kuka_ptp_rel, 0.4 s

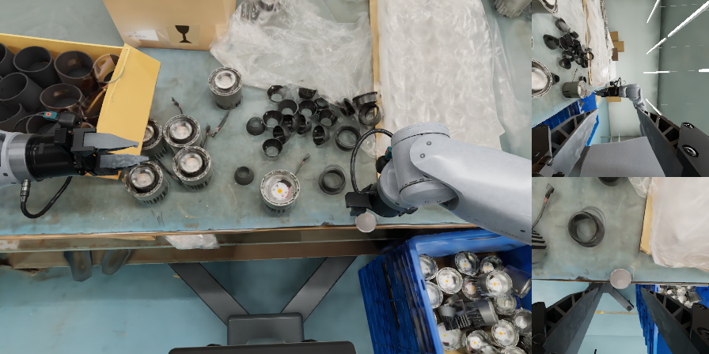R joints -8 -19 -13 -125 155 33 -71, 291 -221 65, 0 0 -100, 0 -100 0, 61. L joints 161 21 -121 -84 -115 47 -79, 352 196 236, 2 -100 -4, -4 -4 100, 57. Camera 101 -1 777, 36 -1 -93, -4 -100 0

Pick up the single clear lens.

R: PTP_REL {A1 3.25, A2 -0.24, A3 -3.57, A4 0.00, A5 -0.01, A6 -0.36, A7 1.08}
R: GRIP(60.6)
L: PTP_REL {A1 0.11, A2 3.47, A3 3.45, A4 0.72, A5 -2.08, A6 -1.45, A7 -3.38}
L: GRIP(56.5)
